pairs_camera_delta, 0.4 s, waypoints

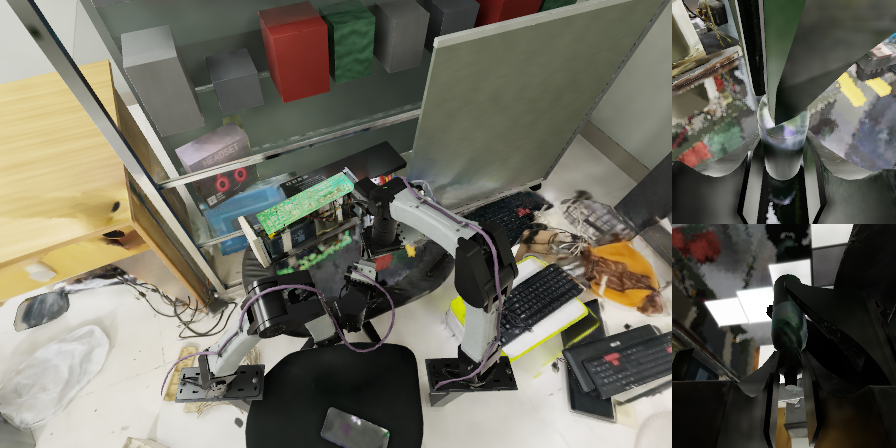R 85 87 947, 2 58 82, 22 79 -57, 17. L 86 120 998, 27 -79 56, 96 21 -17, 29. Camera 929, -2 -57 -82

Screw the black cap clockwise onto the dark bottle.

R: position x=+1 y=-2 z=+0 rotation rx=+0.3 ry=-0.2 rz=-0.4 grip=+12 | L: position x=-3 y=+2 z=+2 rotation rx=-0.5 ry=-1.6 rz=-0.3 grip=-10
